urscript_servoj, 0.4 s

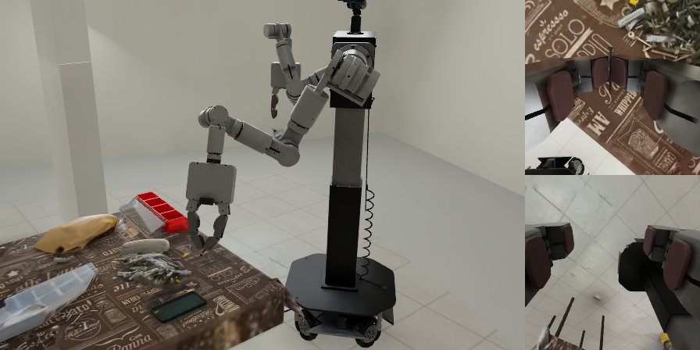R joints 154 -107 -62 -99 120 -143 -143, 353 -442 203, 0 2 -100, -100 3 0, 101. L joints -117 -92 67 -97 36 107 -53, 427 798 51, 2 42 -91, 100 -4 0, 15. Torso joints 338. Base. Head 53 44. Camera -56 2255 864, 18 -92 -34, -98 -19 0
servoj([2.6885, -1.8616, -1.0806, -1.7304, 2.0991, -2.4957, -2.4951]) # right
rq_move(0) # right
servoj([-2.0487, -1.6123, 1.1752, -1.6897, 0.6359, 1.8622, -0.9297]) # left
rq_move(217) # left
set_torso([0.338])
set_base([0.000, 0.000, 0.0000])
set_head([0.9301, 0.7666])

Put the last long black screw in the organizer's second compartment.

servoj([-2.0618, -1.6105, 1.1836, -1.6834, 0.6391, 1.8682, -0.9236]) # left
set_base([0.000, 0.000, -0.0001])
